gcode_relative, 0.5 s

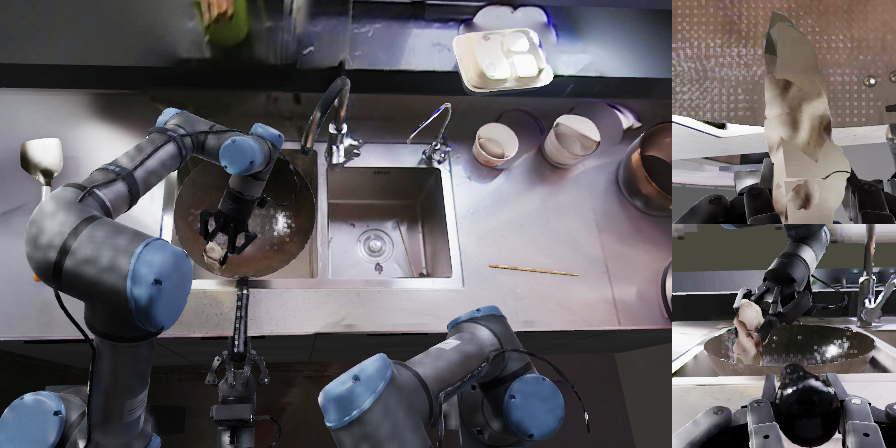R 158 117 259, 100 0 0, 0 -100 0, 36. L 355 179 263, -71 41 -57, -47 -88 -5, 42. Camera 0 0 1396, 36 -9 -93, -4 -100 8

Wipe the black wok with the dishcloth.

T1 G91 G1 X0.0 Y0.0 Z0.0 A0.0 B0.0 C0.0 S0.0
T2 G91 G1 X13.6 Y5.4 Z-16.3 A9.4 B-14.7 C9.0 S2.0
